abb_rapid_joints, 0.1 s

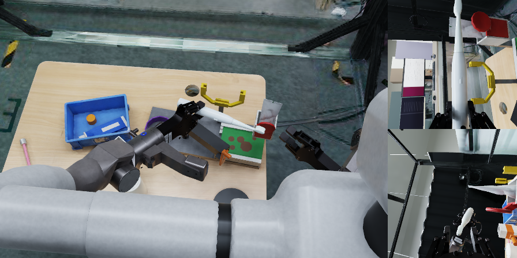R joints -14 28 -35 -102 97 13 28, 328 40 278, 56 80 22, 13 19 -97, 34. L joints -4 93 57 -113 22 -9 34, 378 255 280, 74 -62 -25, -30 3 -95, 24. Camera -147 225 1115, 49 4 -87, 8 -100 0
T_ROB_R: MoveAbsJ [-14.4,27.6,-34.9,-102.1,96.7,13.1,28.4], vmax, fine, tool0;
T_ROB_R: g_MoveTo 33.5;
T_ROB_L: MoveAbsJ [-4.1,93.2,57.1,-113.3,22.1,-9.4,33.8], vmax, fine, tool0;
T_ROB_L: g_MoveTo 23.8;

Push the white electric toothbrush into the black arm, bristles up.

T_ROB_R: g_MoveTo 34.5;
T_ROB_L: MoveAbsJ [-7.2,90.6,53.2,-112.4,26.2,-10.4,28.9], vmax, fine, tool0;
T_ROB_L: g_MoveTo 0.3;
